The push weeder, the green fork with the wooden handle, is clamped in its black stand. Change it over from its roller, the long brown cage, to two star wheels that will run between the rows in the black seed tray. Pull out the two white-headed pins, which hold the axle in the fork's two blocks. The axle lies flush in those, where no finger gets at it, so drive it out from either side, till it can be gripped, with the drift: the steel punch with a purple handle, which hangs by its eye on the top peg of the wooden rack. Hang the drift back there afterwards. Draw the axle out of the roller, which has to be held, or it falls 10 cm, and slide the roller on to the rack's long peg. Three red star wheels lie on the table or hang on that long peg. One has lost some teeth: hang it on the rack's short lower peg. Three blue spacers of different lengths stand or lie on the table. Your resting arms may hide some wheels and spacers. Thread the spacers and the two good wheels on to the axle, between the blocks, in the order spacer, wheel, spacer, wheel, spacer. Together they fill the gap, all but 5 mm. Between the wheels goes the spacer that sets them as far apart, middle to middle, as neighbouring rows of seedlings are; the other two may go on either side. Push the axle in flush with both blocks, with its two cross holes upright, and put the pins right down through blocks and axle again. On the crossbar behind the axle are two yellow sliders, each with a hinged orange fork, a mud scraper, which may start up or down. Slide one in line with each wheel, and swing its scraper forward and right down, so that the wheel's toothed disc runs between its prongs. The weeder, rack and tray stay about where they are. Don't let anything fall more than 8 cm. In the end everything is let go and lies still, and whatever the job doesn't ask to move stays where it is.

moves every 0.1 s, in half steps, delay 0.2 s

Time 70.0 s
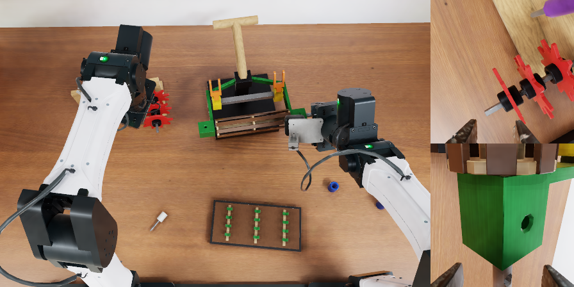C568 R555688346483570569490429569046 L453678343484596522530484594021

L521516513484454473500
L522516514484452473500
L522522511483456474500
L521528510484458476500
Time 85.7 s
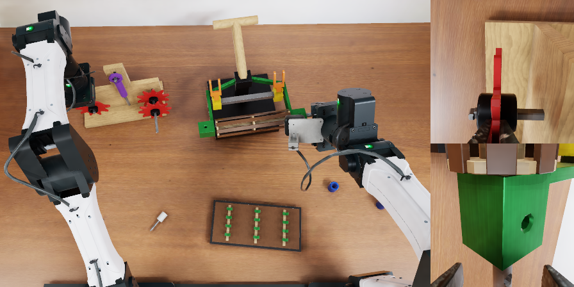C568 R555688346483570569490429570046 L420695356501600500483500599004

R500500500500500500486 L500498500500500503512
R500500500500500500486 L503498500
R500500500500500500486 L504498501
R500500500500500500486 L507498501
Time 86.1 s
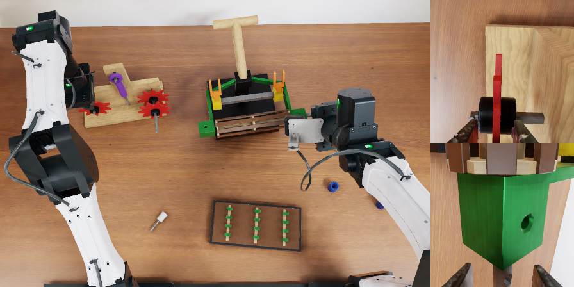C568 R555688346483570569490429570031 L419695356499600499483500599020

R500500500500500500486 L507498501
R500500500500500500489 L507498501
R500500500500500500492 L507498501
R500500500500500500493 L507498501
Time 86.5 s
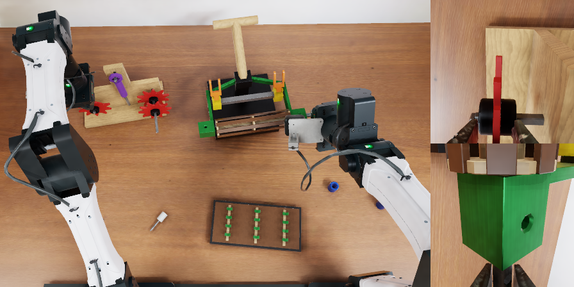C568 R555688346483570569490429570011 L419695356498600499483500599020

R500500500500500500495 L507498501
R500500500500500500495 L507498501
R504500501 L507492501
R510500501 L504486501504500498500
R519500503 L504470501508500499500
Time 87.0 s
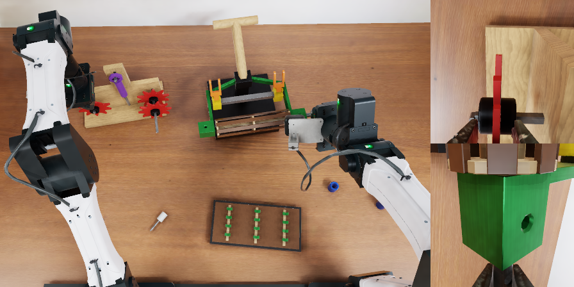C568 R555688346483570569490429570010 L419695356498600499483500599020

R529500504 L503454500513498501500
R540500506 L501438498516500500540
R544500507 L503424497519500503540
R544500507 L493412481520512501532
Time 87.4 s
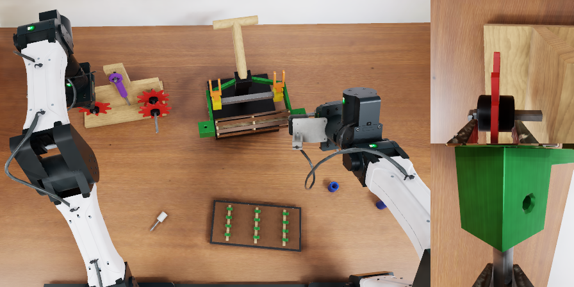C568 R558688346483570569490429570010 L419694357498600501483499599031

R539500507 L485406466520522501515
R529500507 L484418460516526500507
R526500507 L475426449513534498500
R527498508 L473436439510540498500
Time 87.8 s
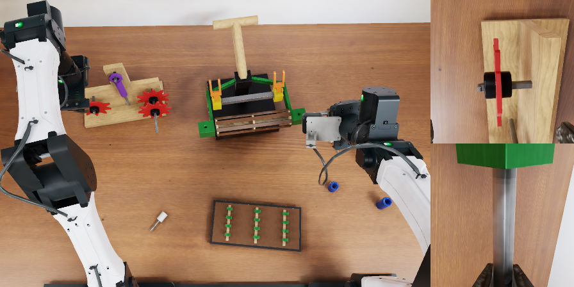C568 R565688347484570570491429570010 L419682355496599509489490599073

R523498507 L483448443507538498500
R518498507 L495446445508544499500
R515498507 L506448447511550499500
R510498506 L524456457511556499500
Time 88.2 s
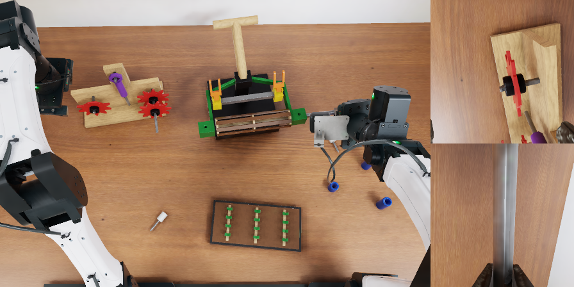C568 R569688348483570570491429569010 L414672347496599515507485599073

R508498507 L535462472513558501500
R505498504 L550472488514560502500
R505498504 L559482496514560502500
R505498504 L571484498514562502500
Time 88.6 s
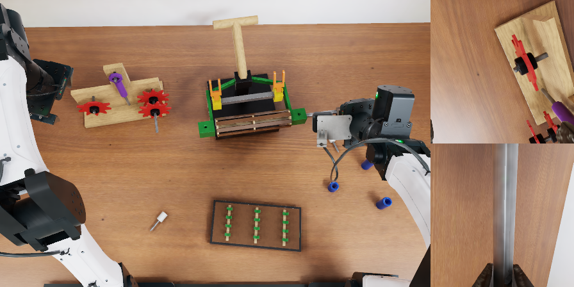C568 R570688348483570570491429569010 L416667343498598520529482594073

R505498504 L572482496514562502500
R505498504 L570482492514560502500
R505498504 L570482492516560503500
R502498504 L572482491516560503500
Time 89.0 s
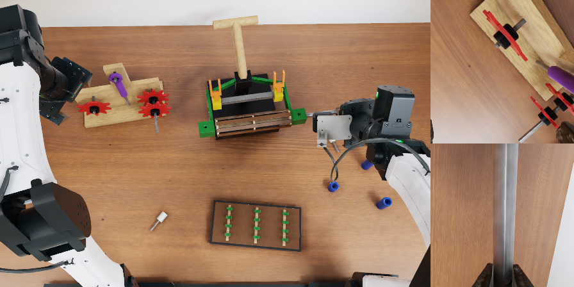C568 R570688348483570570491429569010 L424666344501597526555478580073

L570482489516560503500
L568484485516560503500
L568484485517560504500
L568486483517560504500
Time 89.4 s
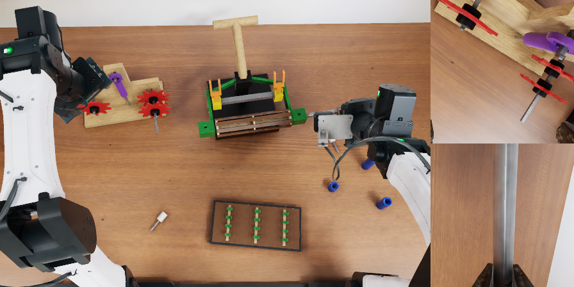C568 R570688348483570569490429570010 L434665344506595531576476560073

L570486481517560504500
L567486478517560504500
L567488478517560504500
L566488476519558506500
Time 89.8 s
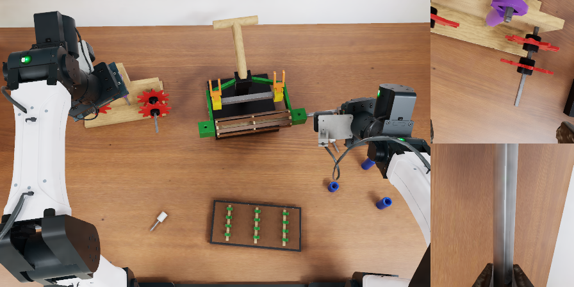C568 R570688348482570569490429570010 L443664344511593536591476534073

L568490474520558504500
L565490471520558504500
L563490470519558506500
L564490469519560506500
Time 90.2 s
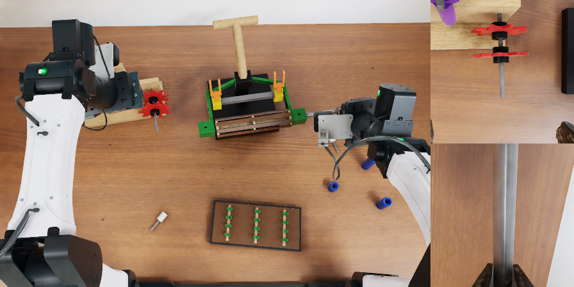C568 R570688348482570569490429570010 L452663342516590540598479506073

L564492469520560507500
L563492467522558506500
L561494463522558506500
L561494460522558506500
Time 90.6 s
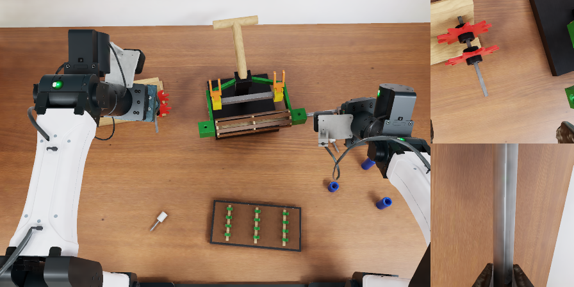C568 R570688348482570569490429570010 L462662339524587544596487475073

L561496460522558506500
L561496460522558506500
L558496458523558507500
L557498456524558505500
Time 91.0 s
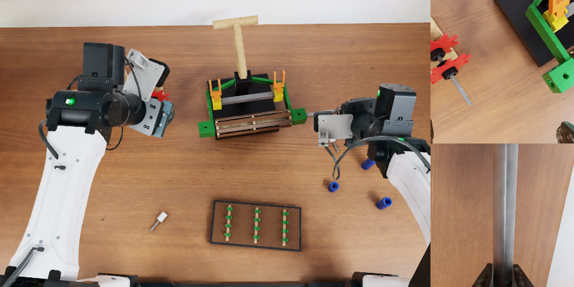C568 R570688348482570569490429570010 L469662336530584546588495452073

L555498455524558505500
L556498454524558505500
L556500454524558505500
L561504460526556507500
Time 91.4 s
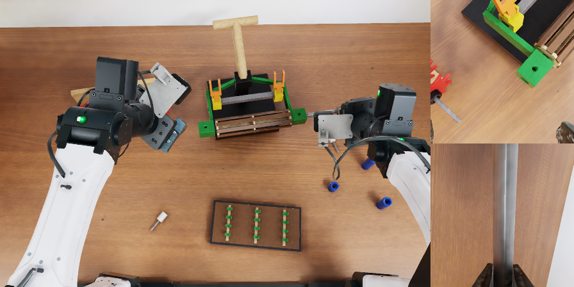C568 R570688348482570569490429570010 L476661331537580547572506431073

L563510467526556507500
L571522485523552507500
L576532498522548506500
L568534501516540503500
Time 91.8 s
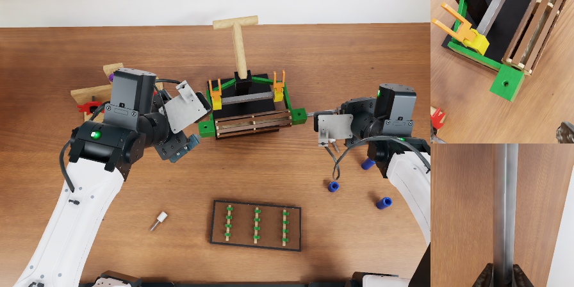C568 R570688348482570569490429570010 L487662329546575547549523416073

L565552504509536505500
L570558508508534507500
L577560509509534505500
L551552499503526505500
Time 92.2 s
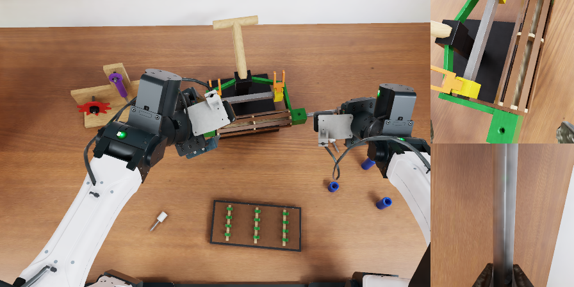C568 R570688348482570569490429570010 L497664332552571548535534412073

L542550497503522505500
L543544500505520504500
L547548498505518504500
L528546492499514504500
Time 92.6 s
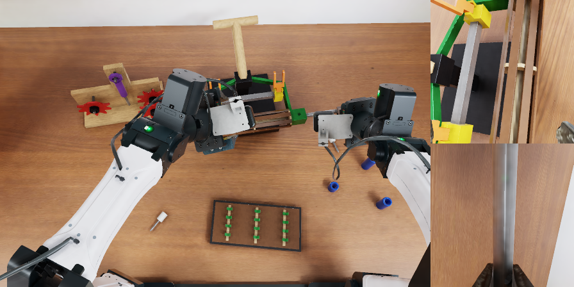C568 R570688348482570569490429570010 L508669335557568546522541411073

L519542493499510504500
L518538497499508504500
L520540496497508503500
L515540495496508505500
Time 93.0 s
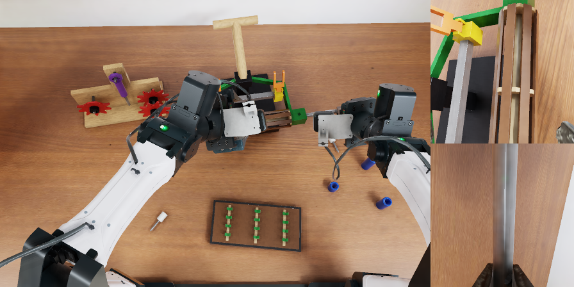C568 R570688348482570569490429570010 L513673336558568545517543411073

L512534495497506503500
L512530495499506502500
L511530496
L510536495496504502500
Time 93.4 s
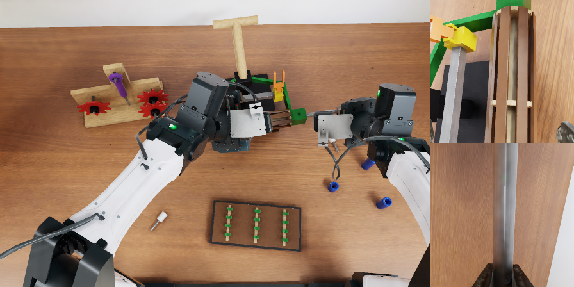C568 R570688348482570569490429570010 L516675337559568544515544412073

L508536494493504502500
L505532491493504502500
L501526490493504502500
L501520490
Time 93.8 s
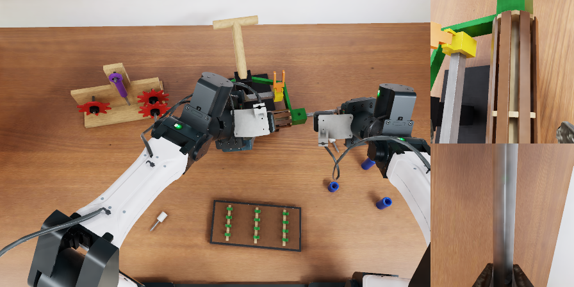C568 R570688348482570569490429570010 L517677338559568544515545412073

L501518490
L501518490
L501518490
L501518490
L501518490
L501514490
L501510493
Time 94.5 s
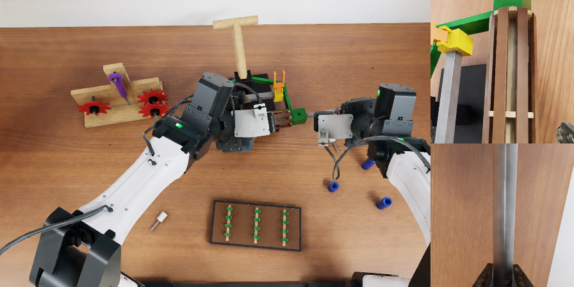C568 R570688348482570569490429570010 L517678338558569543514544411073

L501508493
L501508493
L502506491
L501506493
L501508493
L501506493
L502508491
L502506491
L501508493
L501506493
L505510494
L508514497
L517524502
L526530507
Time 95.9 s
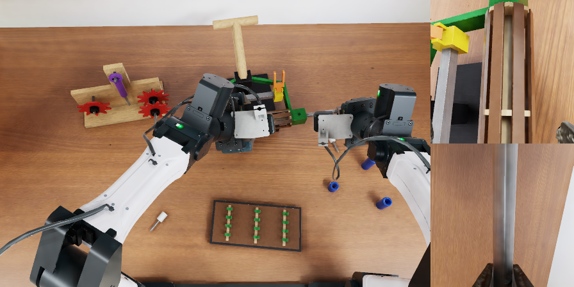C568 R570688348482570569490429570010 L517680338558569543514543411073

L529532509
L525528511
L519518511
L514506512
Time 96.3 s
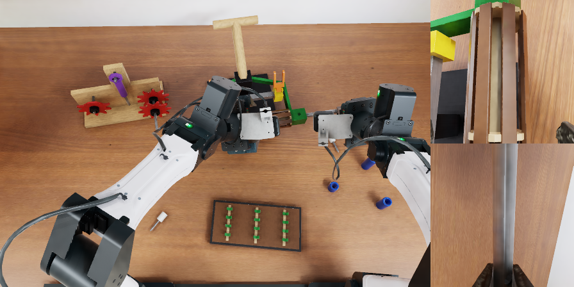C568 R570688348482570569490429570010 L521685339559570541511543410073

L512500513
L514498515501496496500
L515500516501496496500
L515498516503496497500
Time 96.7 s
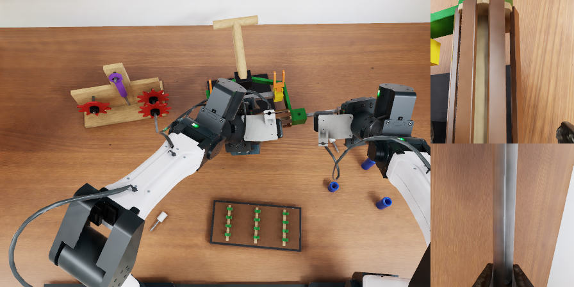C568 R570688348482570569490429570010 L523689339559571539510542410073

L514494517504496495500
L514488517504496495500
L510486516502496494500
L508484515502496494500
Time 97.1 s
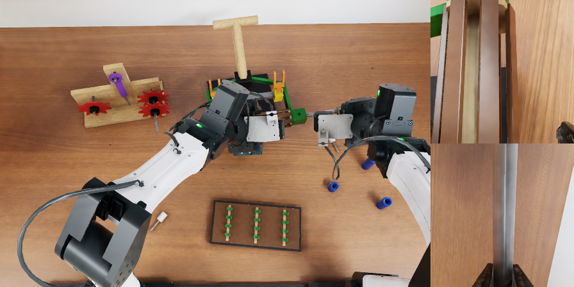C568 R570688348482570569490429570010 L524691340558571539510542410073

L508480515504496495500
L509480514504496495500
L509480514504496495500
L509480514504496495500
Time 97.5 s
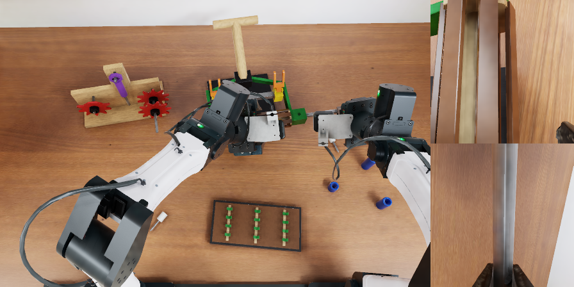C568 R570688348482570569490429570010 L524692340558571539510541410073

L507480514502496494500
L507480514502496494500
L508480515504496495500
L508478515504496495500
L507478514504496495500
L508478515504496495500
L508480515502496494500
L508478515502496494500
L508478515502496494500
L508478515504496495500
L508478515504496495500
L508478515504496495500
L508478515504496495500
L508478515504496495500
L506482511502498494500
L505488507
L502494504
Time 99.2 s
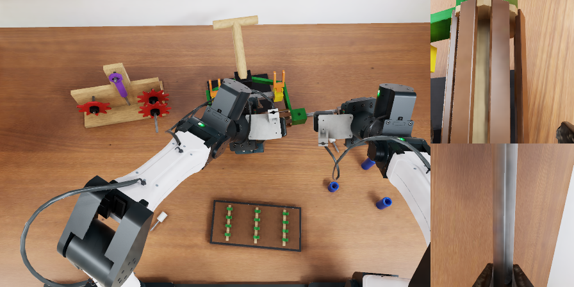C568 R570688348482570569490429570010 L525690341558570541512542410073

L502494501
L502494501
L502494501
L502494501
L500494503
L502494501
L502496501501500498493
L502496501501500498493
L502496501501500498486
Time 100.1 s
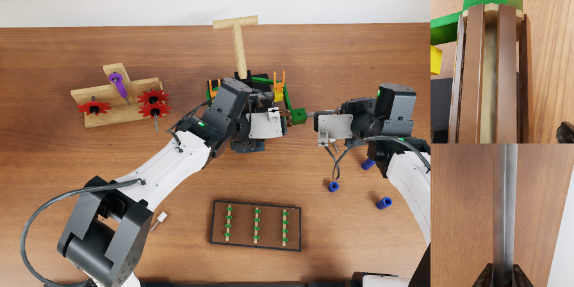C568 R570688348482570569490429570010 L525690342559570541513542410072

L502496501500500500486
L500498500500500500486
L500498500500500500486
L500500500500500500486
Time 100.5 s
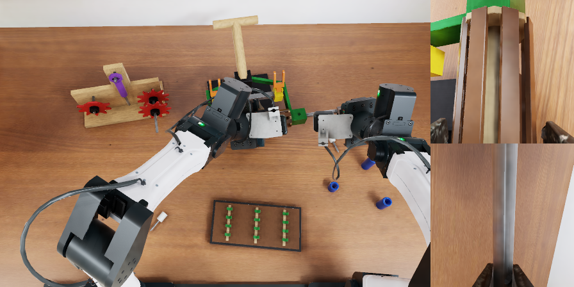C568 R570688348482570569490429570010 L525690342559569541513543410053

L498500499500500500486
L498500499500500500486
L500500500500500500493
L500500500500500500493
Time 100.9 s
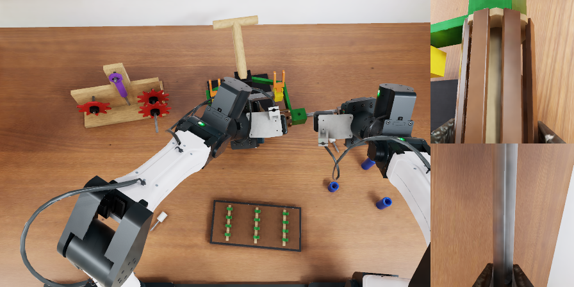C568 R570688348482570569490429570010 L525689342559569541513543410043

R507500501 L498500499500500500493
R514500502501502498491
R530500505
R544500507
R559500509
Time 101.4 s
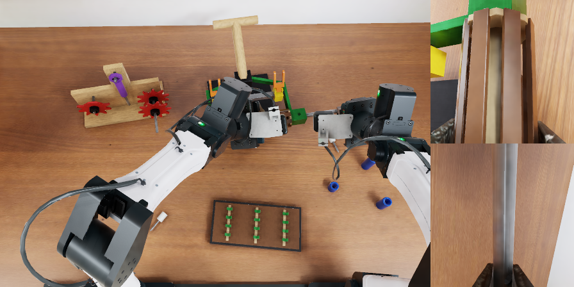C568 R571688348483570569490429570010 L525689342559569542513543410043

R560502510
R563502510
R562500511
R563500510
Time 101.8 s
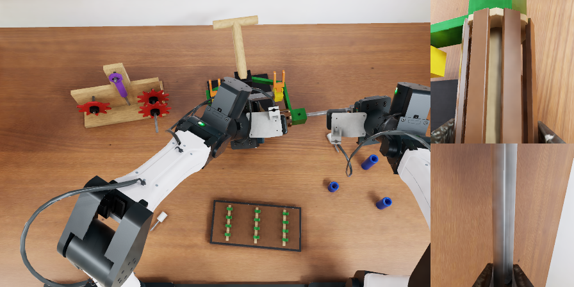C568 R579688349484570570491429569010 L525689342559569542513543410043

R563500510500496500491
R542500507
R537500506
R530504505
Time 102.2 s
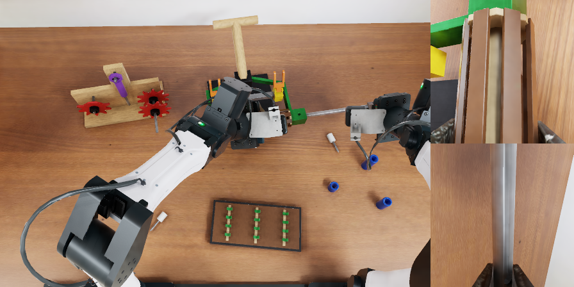C568 R589688351485570570491429570010 L525689342559569542513543410043

R533506505
R529506504
R524504503
R520504501
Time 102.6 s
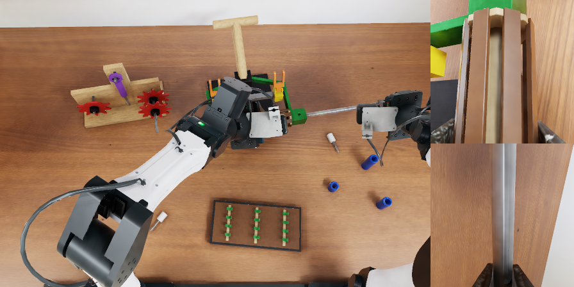C568 R595688352486570570490429569010 L525689342559569542513543410043

R518506500
R517504499
R521504500
R520504499
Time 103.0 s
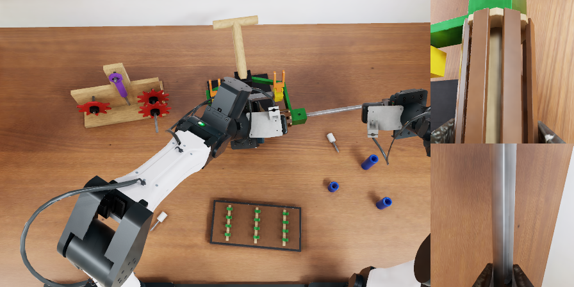C568 R598688353485570570490429569010 L525689342559569542513543410043

R508508499
R504508498
R500508497496498505491
R498510496496498505491
